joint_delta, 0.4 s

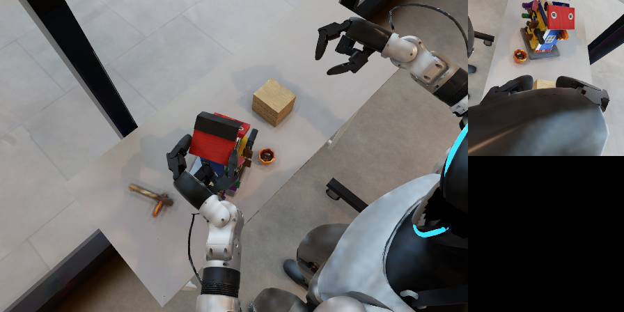R joints 8 -70 -15 -6 21 1 13, 294 -258 220, 26 75 -61, 92 0 39, 29, tips -21 68 129, -21 103 123, -51 43 53. L joints -35 43 -54 -8 -70 -8 47, 342 36 201, 38 -89 26, 92 38 -7, 83, tips 23 29 128, 23 121 127, 47 33 51. Camera 134 191 719, 28 -30 -91, -73 -68 0

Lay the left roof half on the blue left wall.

R502499498501501500500506t500501500i500500500 L504496492499510499504474i500500500
